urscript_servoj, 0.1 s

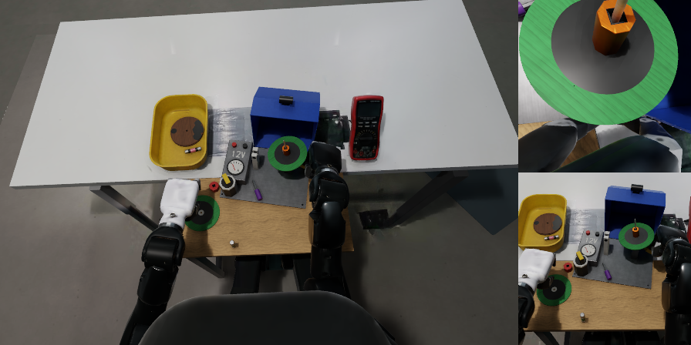R joints -42 11 -15 2 -102 11 55, 531 -115 56, 25 29 -92, 95 -24 18, 0, tips -6 97 165, -6 127 173, -16 96 119, -34 97 119, -51 98 109. L joints -23 17 -10 -28 84 8 -58, 446 181 56, 34 -6 -94, 93 -9 35, 28, tips -14 93 170, -15 146 177, 1 103 122, 22 107 121, 38 109 117. Camera 154 -11 853, 40 3 -91, -2 -100 -5
servoj([-0.7251, 0.1967, -0.2591, 0.0265, -1.7717, 0.1875, 0.9607]) # right
rq_move(255) # right
set_thumb([-0.006, 0.097, 0.165]) # right
set_index([-0.006, 0.127, 0.173]) # right
set_middle([-0.016, 0.096, 0.119]) # right
set_ring([-0.034, 0.097, 0.119]) # right
set_little([-0.051, 0.098, 0.109]) # right
servoj([-0.3984, 0.3017, -0.1761, -0.4807, 1.4699, 0.1346, -1.0050]) # left
rq_move(180) # left
set_thumb([-0.014, 0.093, 0.170]) # left
set_index([-0.015, 0.146, 0.177]) # left
set_middle([0.001, 0.103, 0.122]) # left
set_ring([0.022, 0.107, 0.121]) # left
set_little([0.038, 0.109, 0.117]) # left

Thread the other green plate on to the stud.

servoj([-0.7260, 0.1961, -0.2615, 0.0366, -1.7709, 0.1881, 0.9665]) # right
set_index([-0.005, 0.126, 0.173]) # right
servoj([-0.3715, 0.2655, -0.1471, -0.4630, 1.4970, 0.0878, -0.9827]) # left
rq_move(163) # left
set_thumb([-0.014, 0.094, 0.170]) # left
